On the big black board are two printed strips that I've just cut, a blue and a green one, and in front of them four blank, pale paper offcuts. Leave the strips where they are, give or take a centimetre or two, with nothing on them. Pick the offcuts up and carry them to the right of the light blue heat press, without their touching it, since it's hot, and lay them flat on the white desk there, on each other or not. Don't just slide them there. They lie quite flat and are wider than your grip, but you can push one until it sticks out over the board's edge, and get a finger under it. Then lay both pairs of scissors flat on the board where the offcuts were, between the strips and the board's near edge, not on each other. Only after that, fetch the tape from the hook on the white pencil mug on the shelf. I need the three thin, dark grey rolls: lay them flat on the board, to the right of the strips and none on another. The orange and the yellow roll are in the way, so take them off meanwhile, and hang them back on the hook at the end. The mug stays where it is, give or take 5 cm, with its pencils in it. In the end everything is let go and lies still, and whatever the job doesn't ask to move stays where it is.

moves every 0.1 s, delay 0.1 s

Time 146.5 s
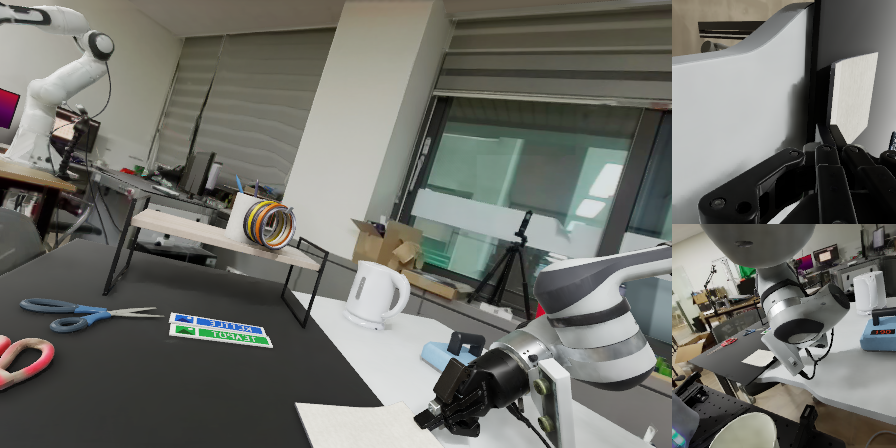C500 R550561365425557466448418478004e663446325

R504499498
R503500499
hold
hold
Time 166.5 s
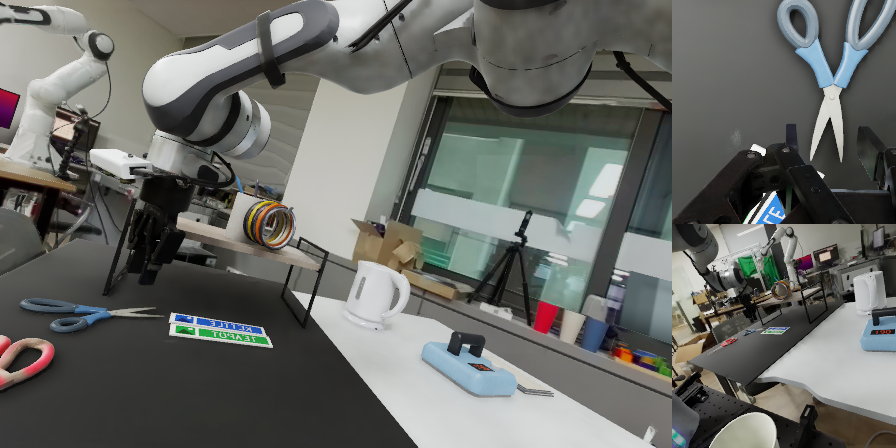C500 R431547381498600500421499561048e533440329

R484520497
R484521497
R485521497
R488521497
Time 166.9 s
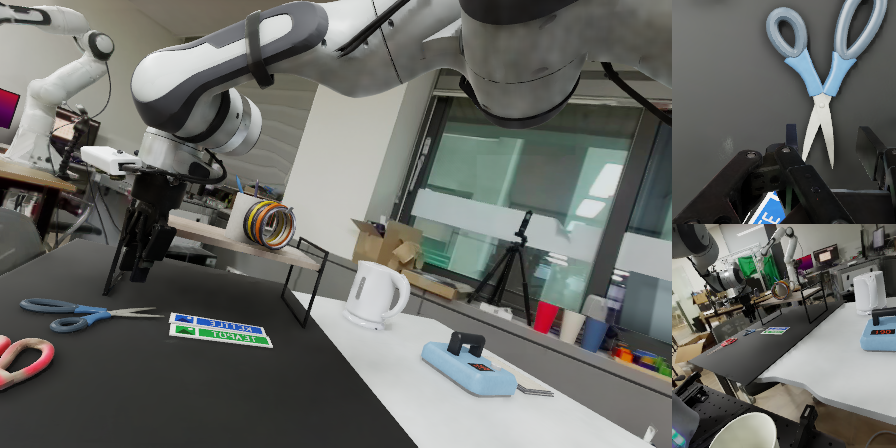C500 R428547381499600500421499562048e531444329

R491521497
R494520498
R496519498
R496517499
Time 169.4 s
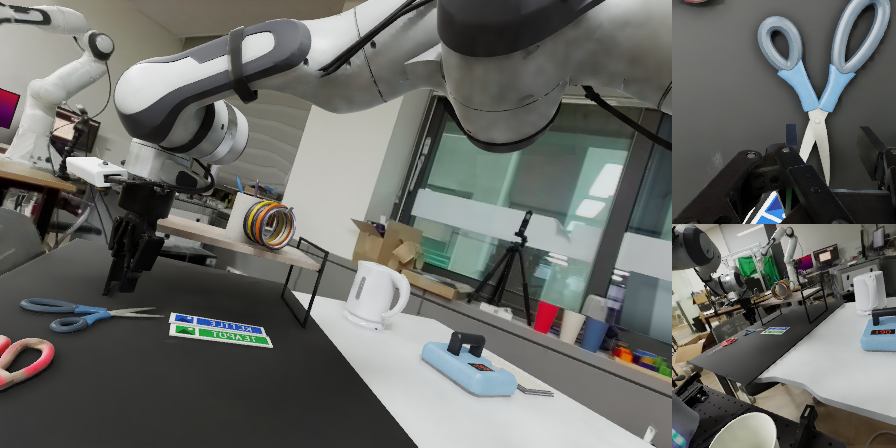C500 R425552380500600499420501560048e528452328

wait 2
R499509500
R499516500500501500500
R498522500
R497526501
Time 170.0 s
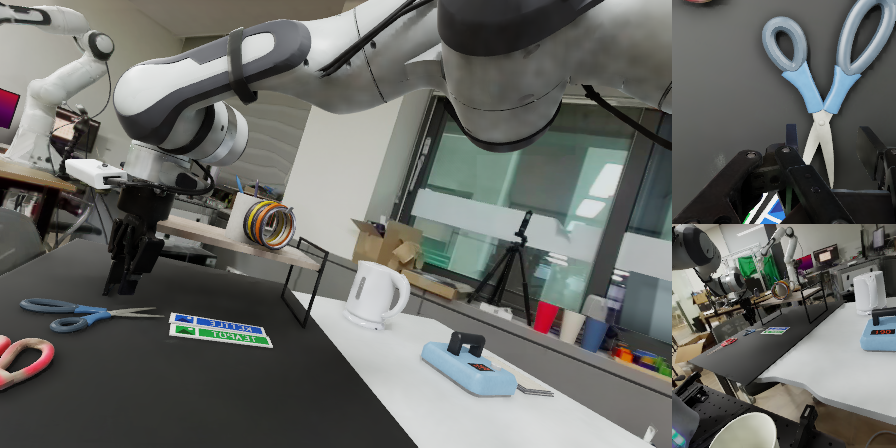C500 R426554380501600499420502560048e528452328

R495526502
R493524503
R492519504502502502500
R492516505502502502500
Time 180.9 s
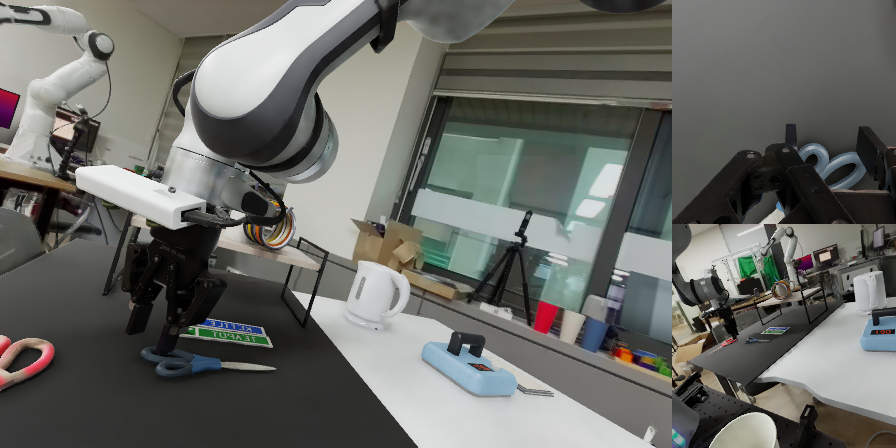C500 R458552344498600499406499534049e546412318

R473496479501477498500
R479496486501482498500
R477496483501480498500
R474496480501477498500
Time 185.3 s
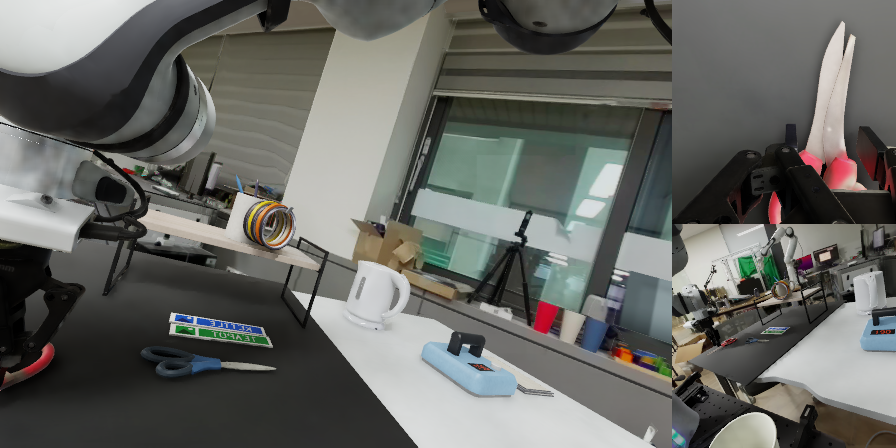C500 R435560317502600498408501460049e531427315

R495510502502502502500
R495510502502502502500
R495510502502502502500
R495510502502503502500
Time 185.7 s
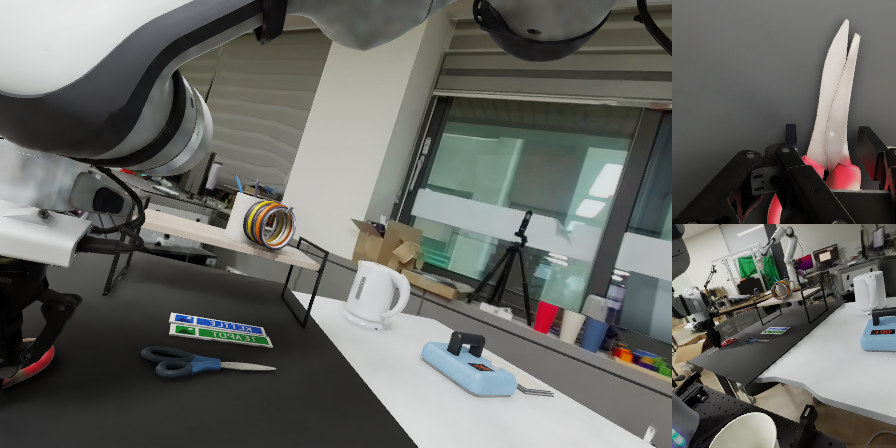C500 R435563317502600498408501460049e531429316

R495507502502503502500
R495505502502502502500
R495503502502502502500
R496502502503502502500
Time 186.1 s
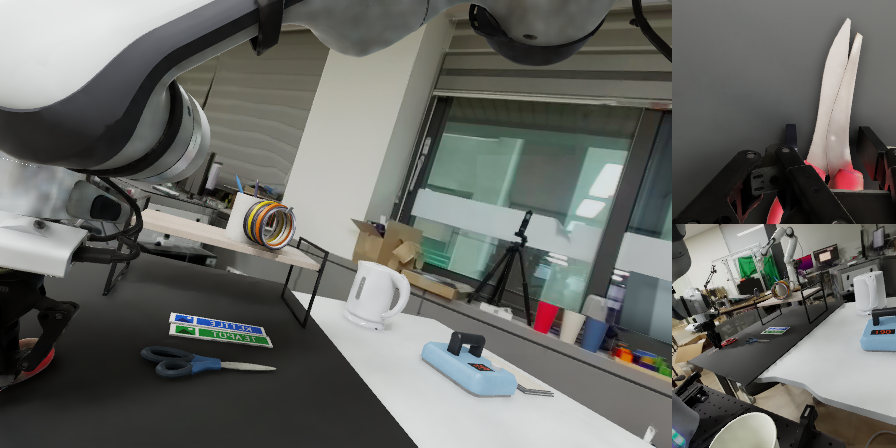C500 R434564317502600498408501460049e530430316

R496502502503502502500
R496502502502502502500
R497502501502502501460
R499501501501501501460
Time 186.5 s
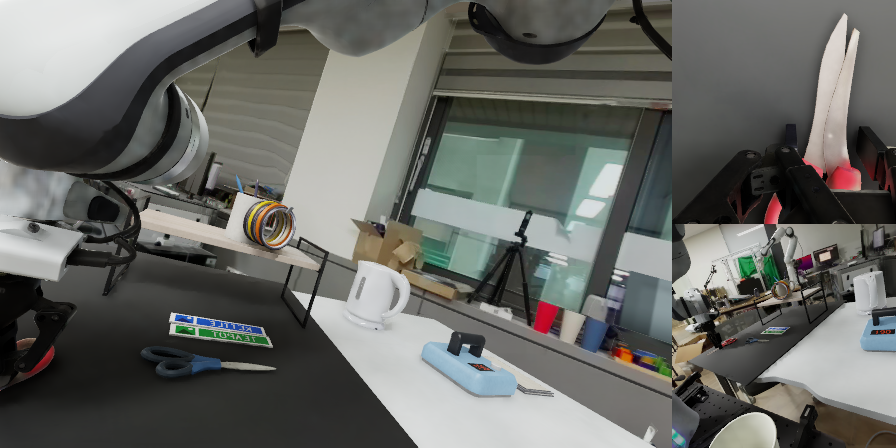C500 R434565317501600499408501461047e530430315

R500500501501501500460
R502501501500500500463
R503499501500500500470
R504499500500500500470
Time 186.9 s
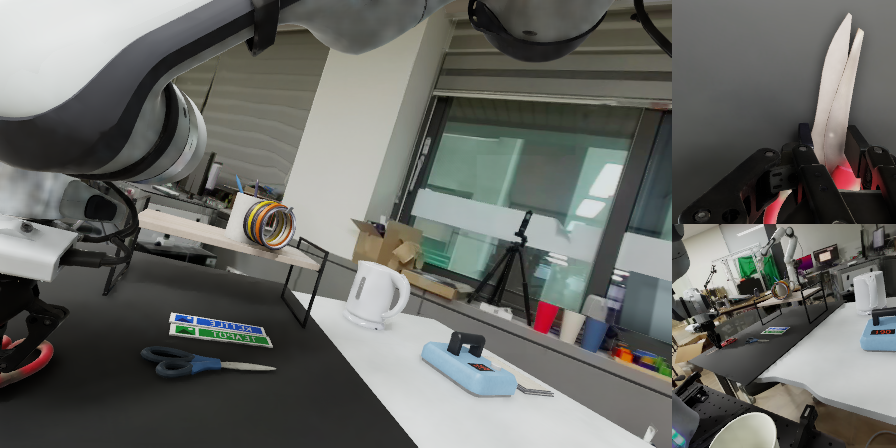C500 R433564317500600500408500462030e529430315

R504499500500500500470
R504499500
R504499500
R504499500
R504499500
R504499500
R504499500
R504499500
R504499500
R504499500
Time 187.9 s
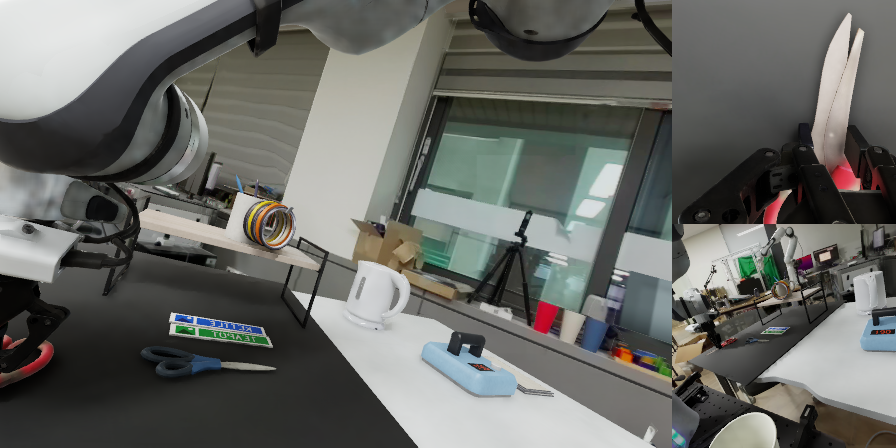C500 R433564317500600500408500462030e529430315

R503499500
R502499500
hold
hold
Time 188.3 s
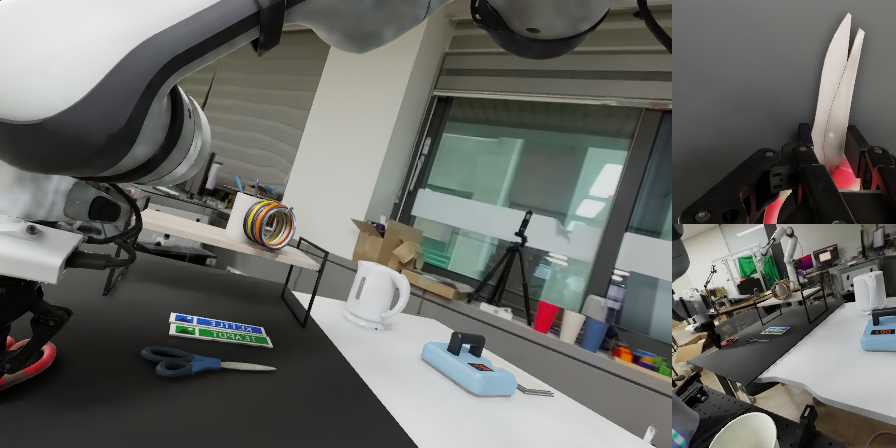C500 R434564317500600500408500462030e530429315

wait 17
R499487501
R499475501
R505459503500504500490
R512448504500508500490
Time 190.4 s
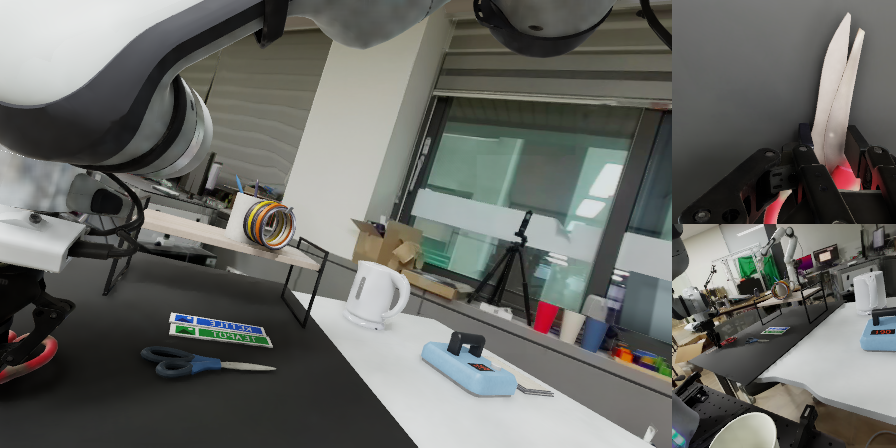C500 R433561317500600500407500462030e531427315

R526459506500516499490
R538474508500523499490
R546489508499527499490
R549498510499528500490
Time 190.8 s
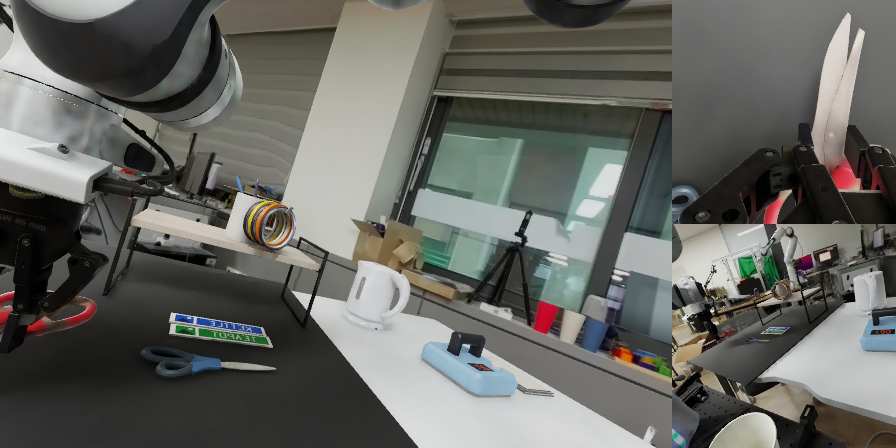C500 R438550320501600500403501476030e537419314

R546500511500529501490
R544499512500530502490
R543497512500530503490
R542495512501530503490
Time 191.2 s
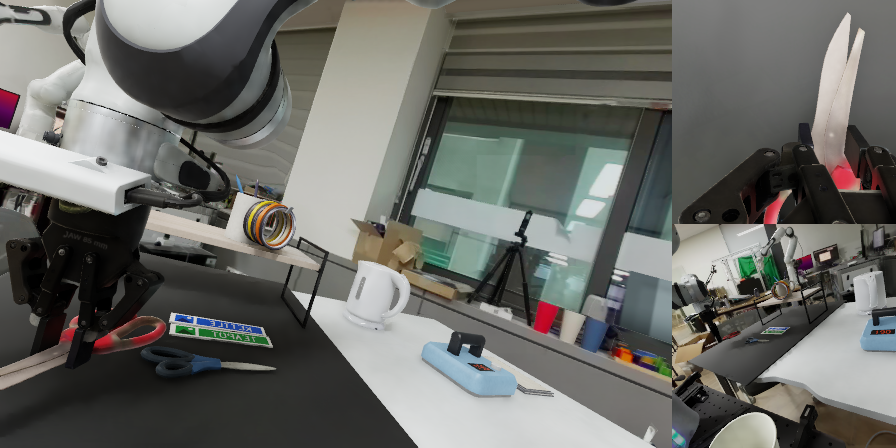C500 R452550324503600499400503505030e543412313

R542495512501530503490
R541494511501530503490
R541494511501530503490
R540494512501530503490
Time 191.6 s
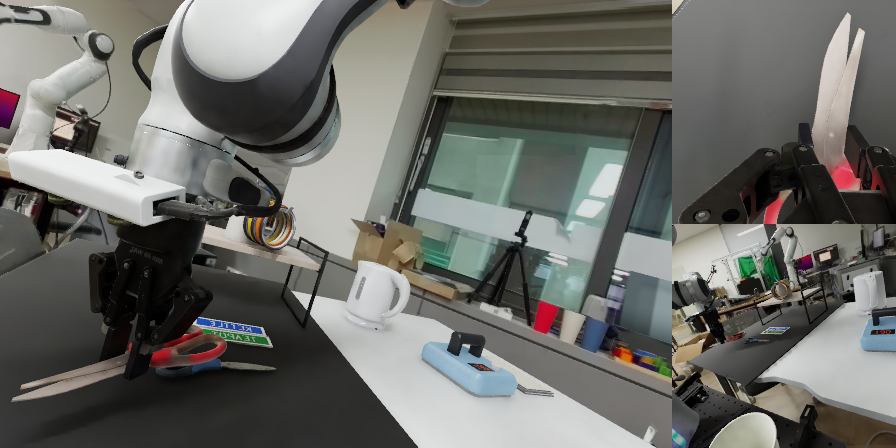C500 R464550328503600499406503534030e548406311

R540494512501530503490
R539494513501530503490
R539495513501529504490
R538495513501529504490
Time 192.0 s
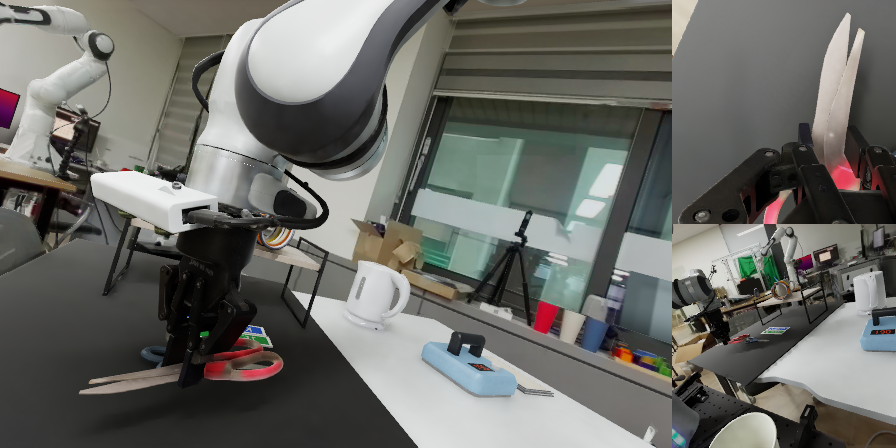C500 R477550332504600499420503560030e553402309

R530503510501524504490
R523510508501520503490
R511517504501513503490
R503521502501508503490
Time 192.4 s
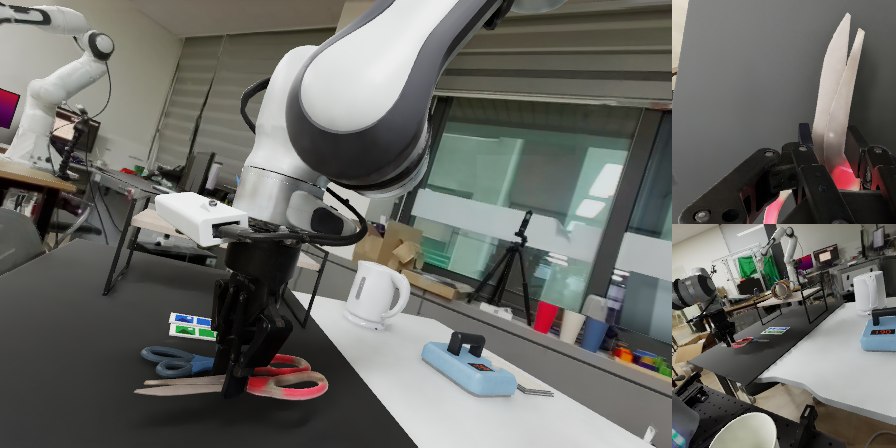C500 R487552335503600499435503576030e557400308

R496520502501504503490
R493521502501502503490
R491521503501502503490
R491519504501501503490
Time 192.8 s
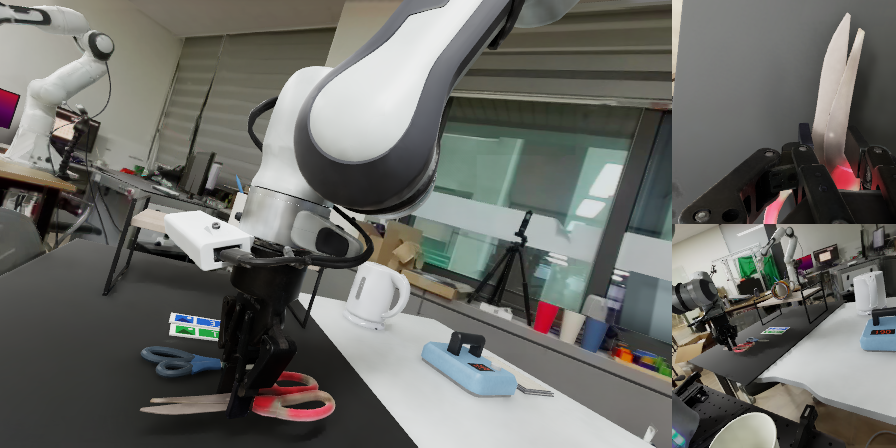C500 R489556335503600499438503579030e555401309

R491517504501501503490
R490516505
R490515506e484511501
R490514506e484511500
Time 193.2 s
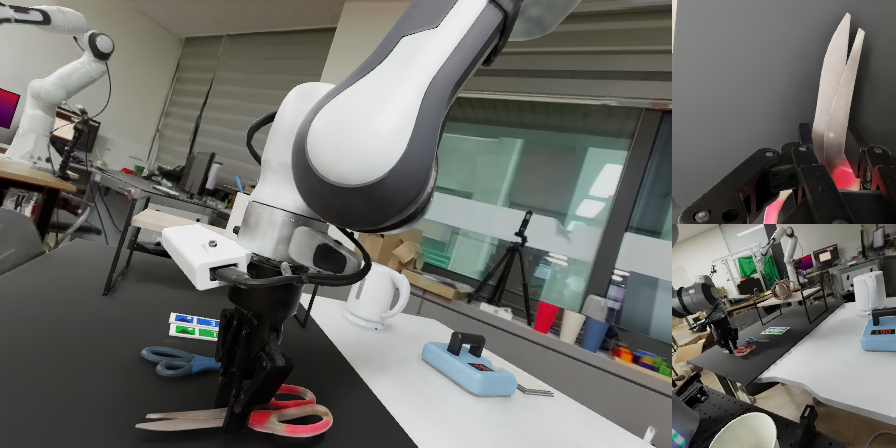C500 R490560334502600498439503579030e553403311

R489514506
R488511505
R488509505
R488507506
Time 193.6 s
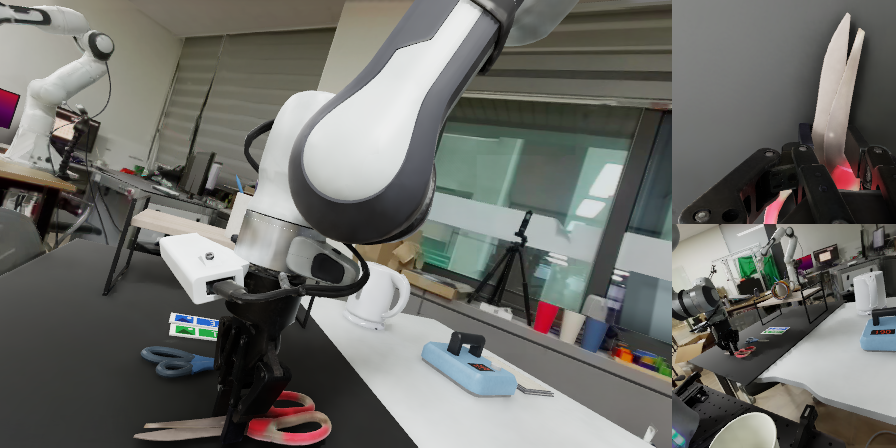C500 R490562334502600499439502579030e551404310

R489506506
R489506506501501502520
R489506506501501502520
R491506504501500502520
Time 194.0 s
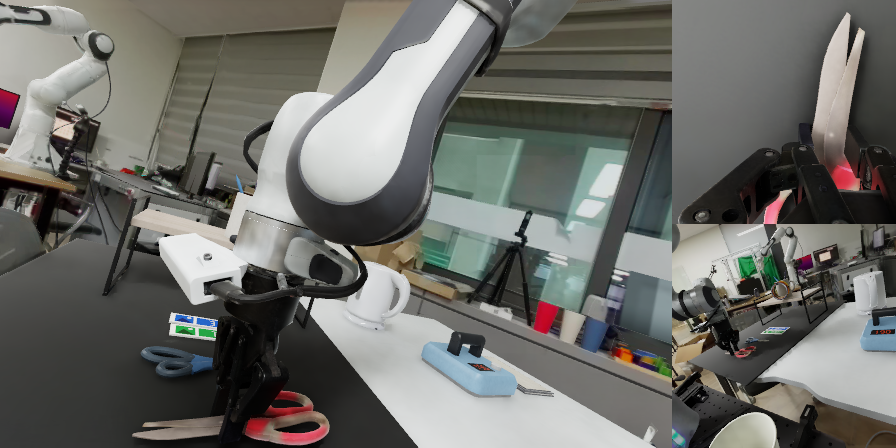C500 R489562335502600499439502580033e551404310

R494505502500499501513
R498504501500499501505
R500502501
hold
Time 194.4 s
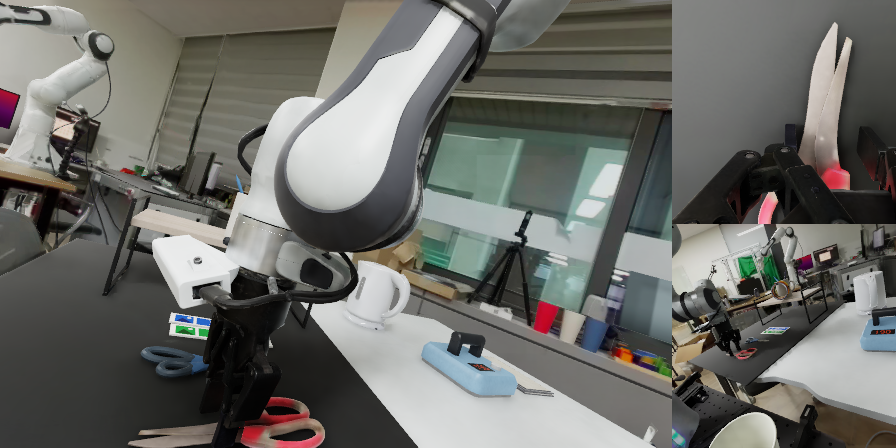C500 R487563335500600500439500580050e549406311

hold
hold
hold
hold
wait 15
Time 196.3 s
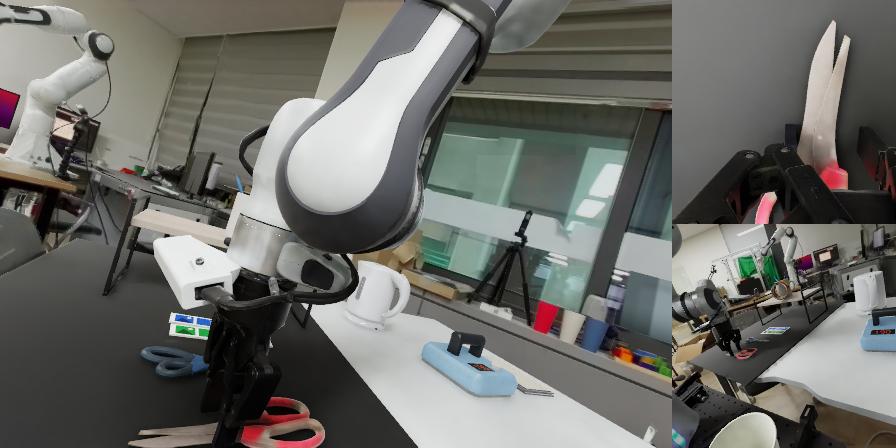C500 R487563336500600500439500579050e549406311

hold
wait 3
R500490501
R500479501
R500459504501497498500
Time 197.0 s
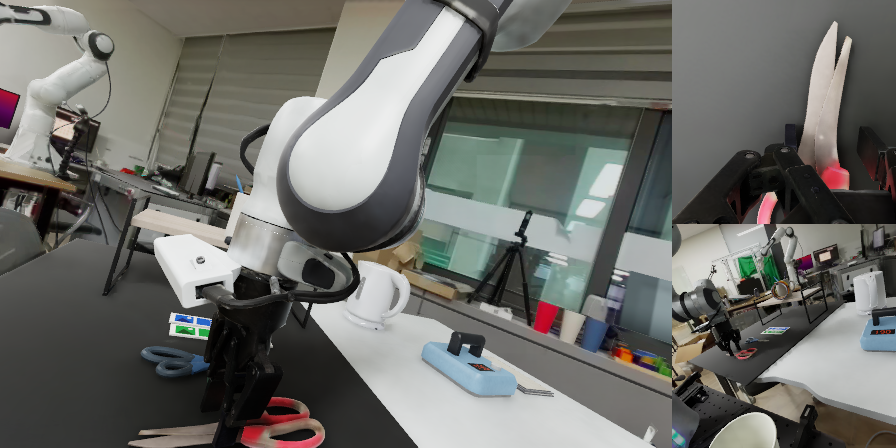C500 R487562336499600500439500579050e550405310

R502443507502494496500
R501447515505488494500
R501458521508483492500
R500472527510479490500
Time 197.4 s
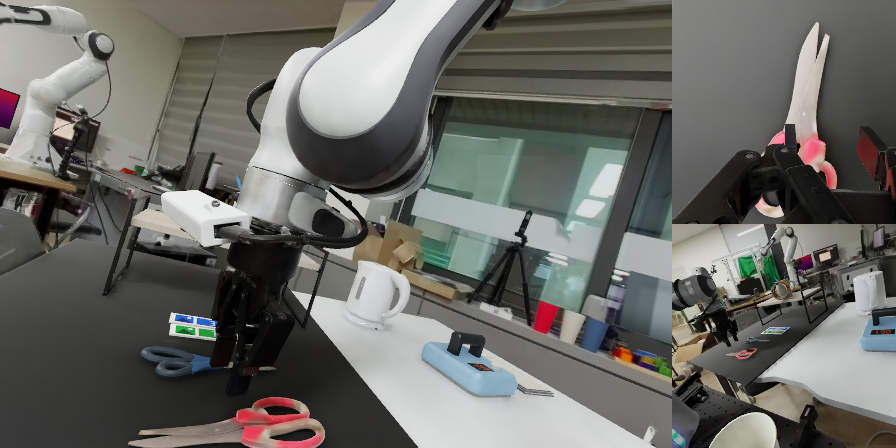C500 R486549338501600502434499575050e557399306

R499483531511478489500
R497488534512477488500
R495489536512477488500
R493488537513476488496
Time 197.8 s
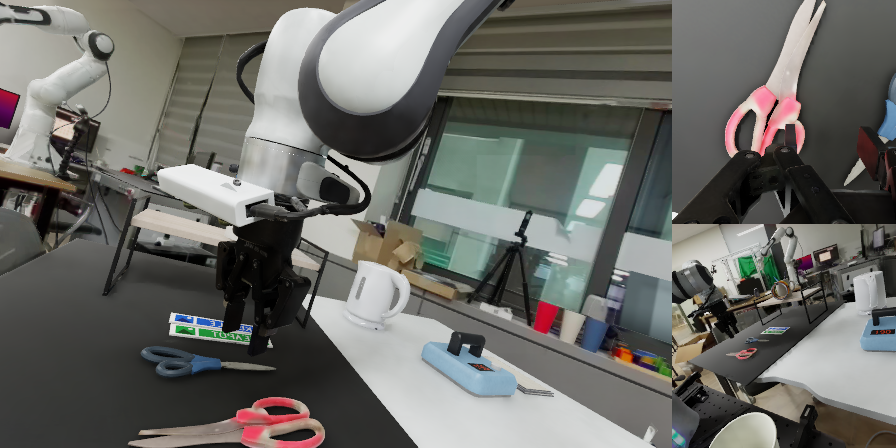C500 R486542345507599513419498558050e560397304

R492488537513476488500
R492488538513476488495
R492489538513477488500
R492489539513477488500
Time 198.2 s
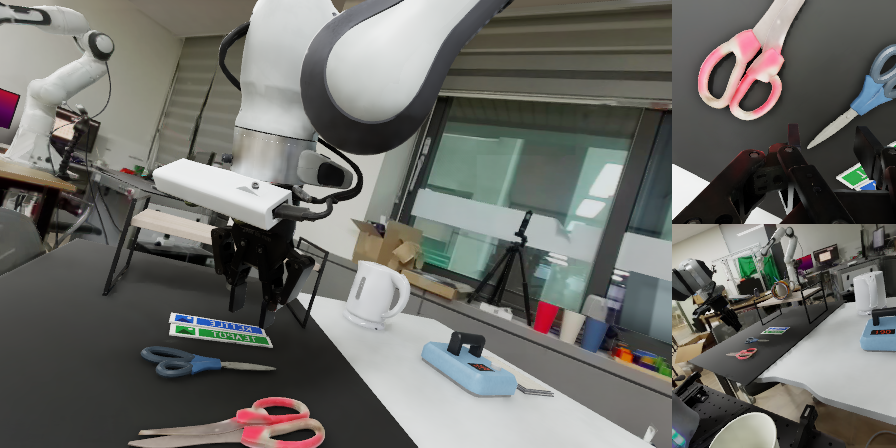C500 R484537353511596527407500537045e559397303

R492489539513477488500
R491489540513476488500
R491489540514476488500
R491489540514476488500
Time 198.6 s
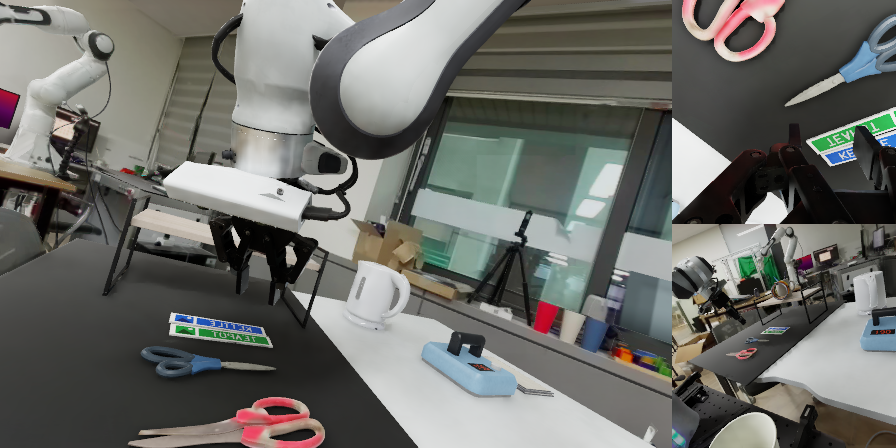C500 R483533361511591540401506514044e559397303

R490489539514477488500
R490489539514477488500
R489488540514477488500
R489488540514477488495
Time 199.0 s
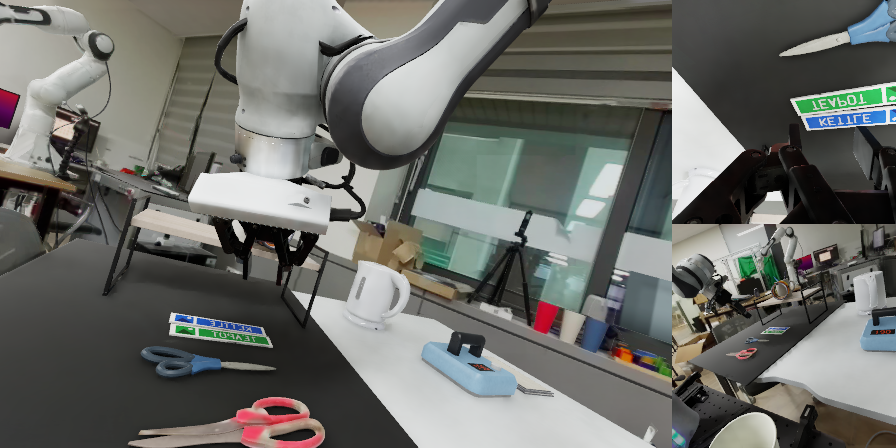C500 R482528370508584553401515492044e559397303

R488488540514476488495
R487489539513476489500
R486489538513476489500
R486489538513475490500
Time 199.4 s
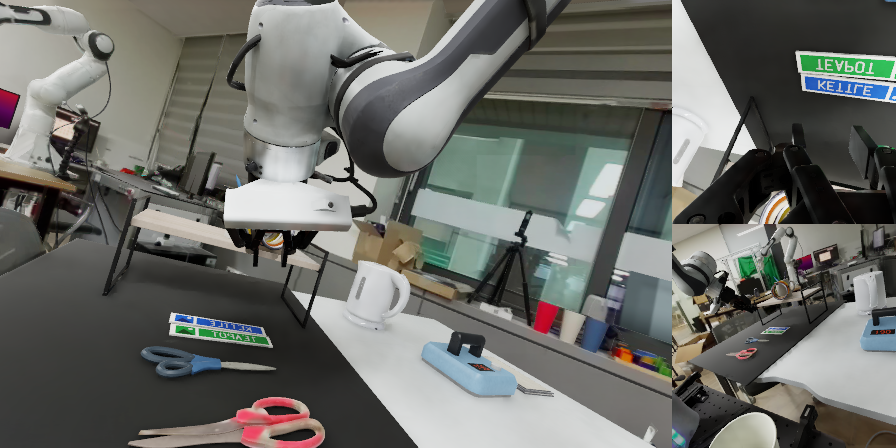C500 R480524379503576564408527472039e559397303

R485489538513475490500
R485489537512475490500
R485489537512475490500
R485489537512475490500
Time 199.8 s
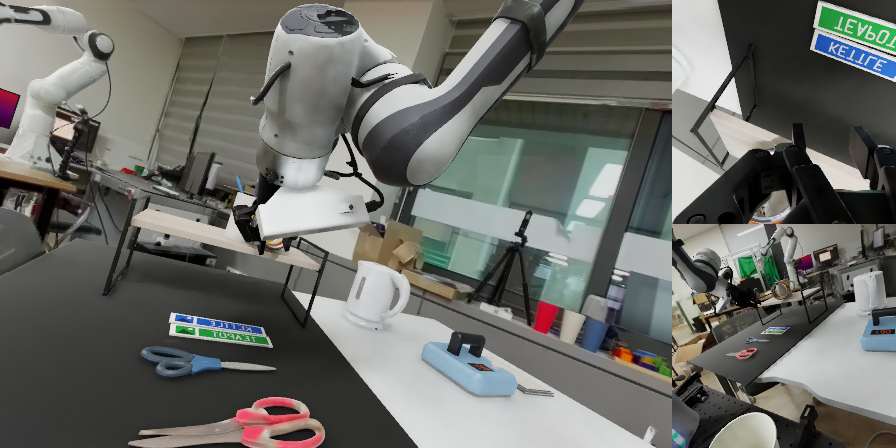C500 R478519388493568573420539455039e560397304

R486490536511477490500
R488494530509482492500
R488496527508484493495
R488498524507486494495
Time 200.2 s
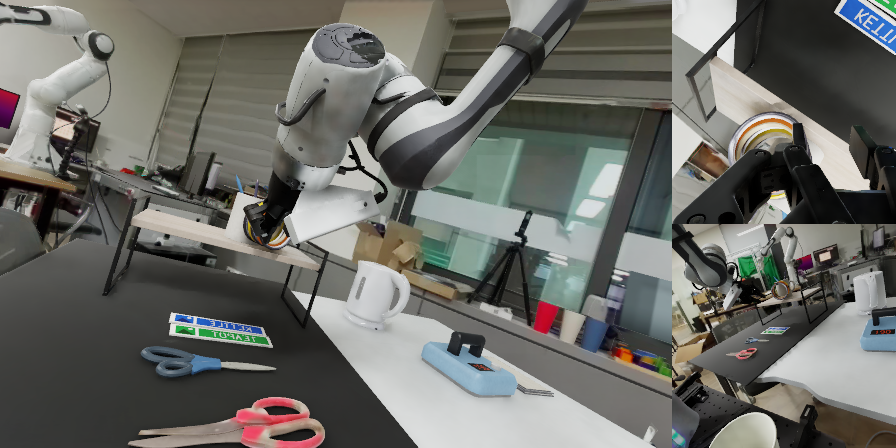C500 R477515395483562577433550445038e561397306

R488499523506487494500
R489500522505488495500
R490501520505490495500
R491501520505490496500
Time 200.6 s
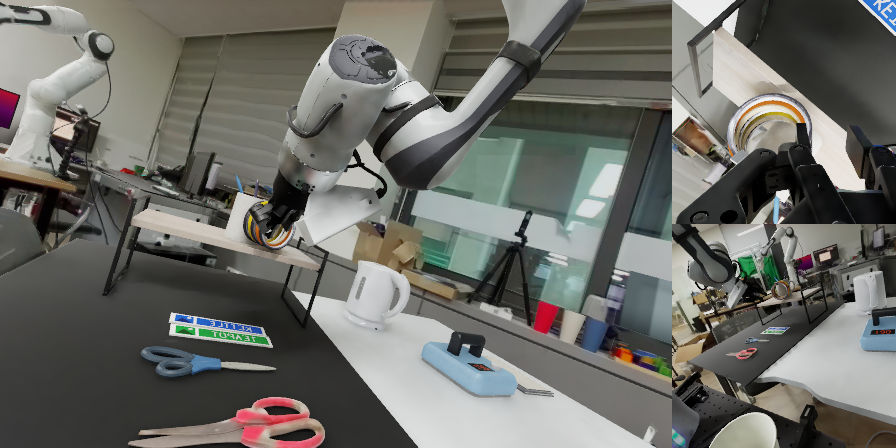C500 R476513399477559578442556441034e561397307

R490501519505490496500
R490501519504491496500
R491502517503493497500
R492503514502495498500
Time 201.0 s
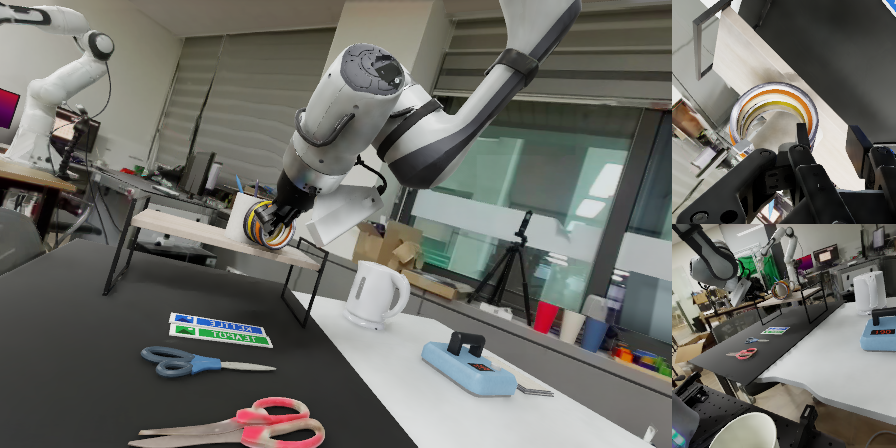C500 R475511401474557578448560439034e561397308

R492504512502496498500
R493505511501497499500
R493505511501497499500
R493505511501497499500
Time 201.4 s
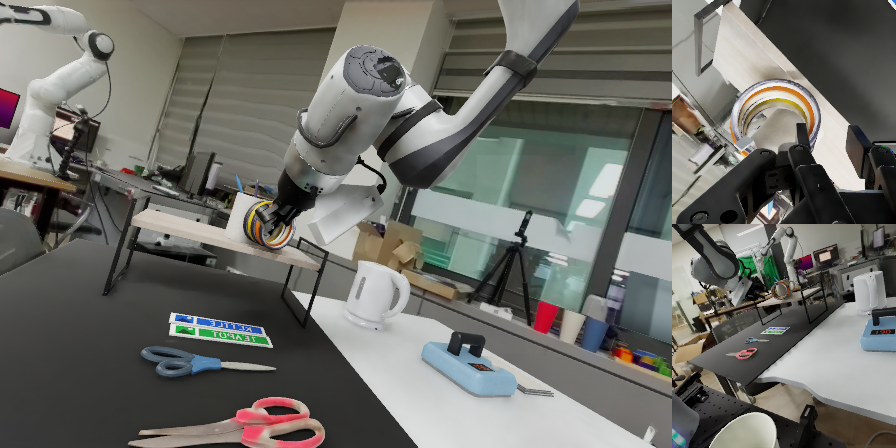C500 R474511402473557578450560438034e561397308

R494505510
R495504507
R496503503
R498501501
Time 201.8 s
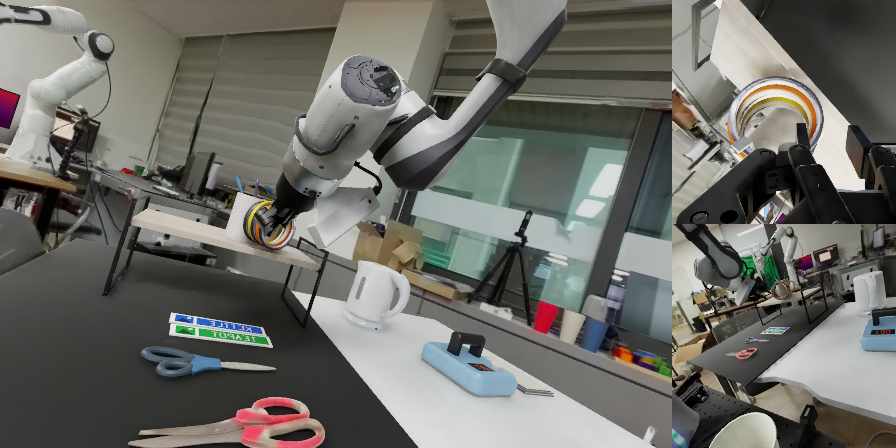C500 R473512404472556578452562438034e559399309

hold
R501498498
R501498498
R501498498
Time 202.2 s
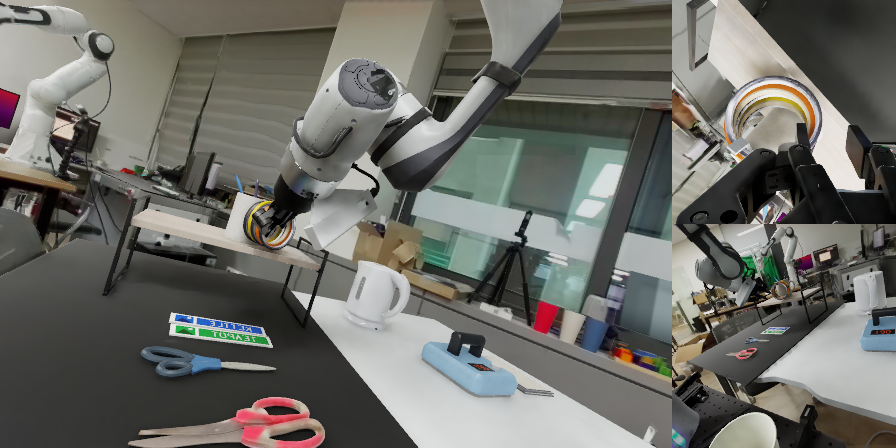C500 R473513405471556577452561437034e558399310

R501498498
R501498498
R501498498
R501498498
R501498498
R502498499
R502498499
R502498499
R502498499
R503499499
R503500499
